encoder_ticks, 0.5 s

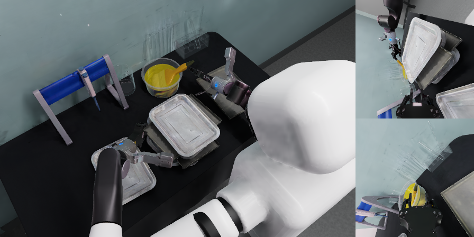R joints 10 6 -9 -94 62 15 -28, 594 -174 125, 94 8 -34, -21 -65 -73, 45. L joints -23 64 38 -105 28 -20 -25, 454 157 147, 51 -67 -54, -37 39 -84, 26. Camera -82 375 1103, 44 -31 -84, -57 -82 0
2158,2116,1948,978,2755,2214,1734,45,1788,2774,2479,859,2366,1817,1762,26

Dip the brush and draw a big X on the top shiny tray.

2173,2117,1938,970,2830,2188,1681,45,1705,2784,2510,769,2462,1759,1615,26
